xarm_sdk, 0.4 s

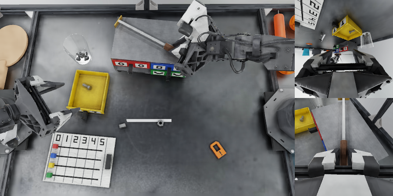R 189 -71 131, 39 59 -71, 86 -51 4, 17. L 40 221 131, 45 -61 -66, 81 58 1, 80. Camera -127 -1 688, 29 1 -96, 0 -100 -1
right.set_servo_cartesian([189.3, -71.4, 131.4, 176.4, -44.6, 61.8])
right.set_gripper_position(179)
left.set_servo_cartesian([40.1, 221.3, 131.3, 178.9, 48.8, 124.9])
left.set_gripper_position(837)

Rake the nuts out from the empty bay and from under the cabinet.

right.set_servo_cartesian([191.7, -72.9, 123.7, 177.5, -44.4, 60.6])
right.set_gripper_position(0)
left.set_servo_cartesian([39.9, 221.1, 131.6, 179.1, 48.8, 125.0])
left.set_gripper_position(840)
